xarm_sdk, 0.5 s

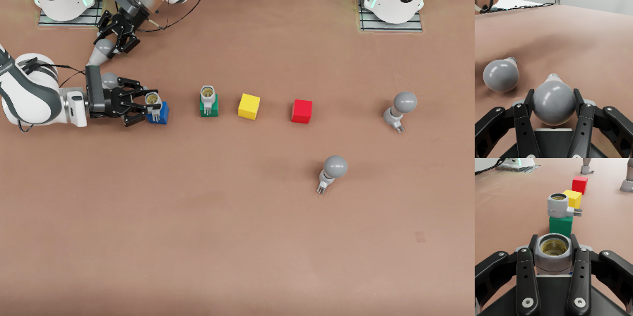R 378 -196 93, -23 93 -29, 97 24 0, 42. L 185 -374 38, 66 -66 -35, -71 -71 1, 59. Camera 859 22 1042, -31 0 -95, 0 100 1
right.set_servo_cartesian([378.4, -196.1, 92.8, 179.5, -73.3, 104.5])
right.set_gripper_position(406)
left.set_servo_cartesian([185.5, -374.3, 38.3, 178.6, -69.6, -43.7])
left.set_gripper_position(568)

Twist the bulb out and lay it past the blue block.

right.set_servo_cartesian([376.9, -196.9, 93.6, 180.4, -73.1, 103.5])
right.set_gripper_position(14)
left.set_servo_cartesian([184.4, -378.9, 42.5, 179.9, -70.9, -45.3])
left.set_gripper_position(182)
